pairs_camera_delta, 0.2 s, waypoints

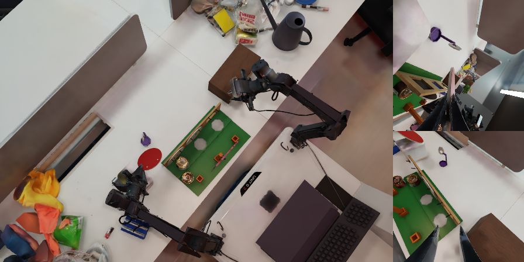R 146 -144 1324, -76 25 60, -18 -97 18, 28. L -227 150 1320, 13 -75 64, -36 -64 -68, 4. Camera 1498, 0 -24 -97

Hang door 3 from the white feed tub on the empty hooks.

R: position x=-26 y=+15 z=-12 rotation rx=+1.0 ry=-3.8 rz=-8.7 grip=+1 | L: position x=+24 y=-18 z=+3 rotation rx=-3.6 ry=+4.2 rz=-2.1 grip=-4
